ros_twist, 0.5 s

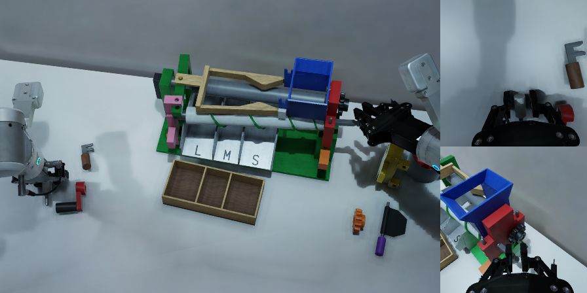R 686 -159 169, 61 62 -49, 71 -70 0, 11. L 559 368 18, 25 7 -97, 27 -96 0, 26. Camera 103 -15 1043, 48 8 -87, 15 -99 0

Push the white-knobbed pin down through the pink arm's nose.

right_twist: {linear: {x: 0.000, y: 0.000, z: 0.000}, angular: {x: 0.00, y: 0.00, z: 0.00}}
right_gripper: {position: 0.010}
left_twist: {linear: {x: 0.003, y: 0.001, z: 0.004}, angular: {x: -0.01, y: -0.01, z: 0.01}}
left_gripper: {position: 0.000}
